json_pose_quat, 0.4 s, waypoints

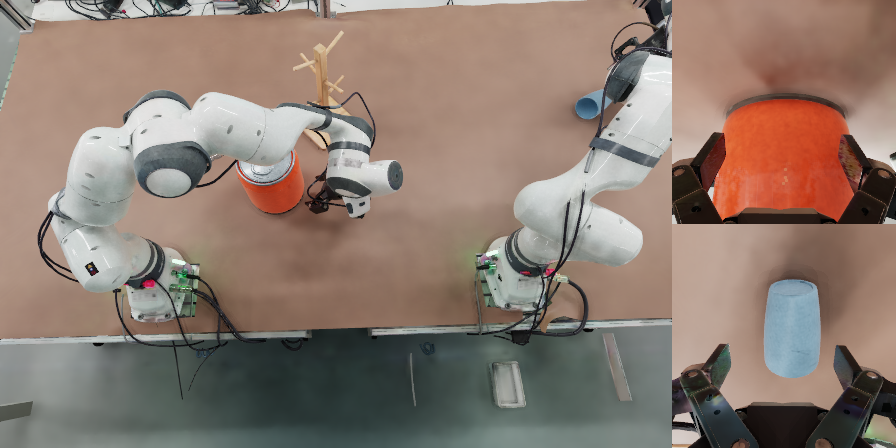R 558 -934 116, -15 32 -94, -85 -53 -4, 84. L 218 62 69, 23 62 -75, -94 35 0, 83. Camera -248 -16 1137, 32 1 -95, -3 -100 -2
{"right": {"position": [0.558, -0.934, 0.116], "rotation": [0.104, -0.861, 0.476, 0.145], "gripper": 0.084}, "left": {"position": [0.218, 0.062, 0.069], "rotation": [0.293, -0.532, 0.768, 0.202], "gripper": 0.083}}

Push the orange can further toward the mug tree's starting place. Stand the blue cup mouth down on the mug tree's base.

{"right": {"position": [0.553, -0.942, 0.089], "rotation": [0.077, -0.865, 0.474, 0.147]}}
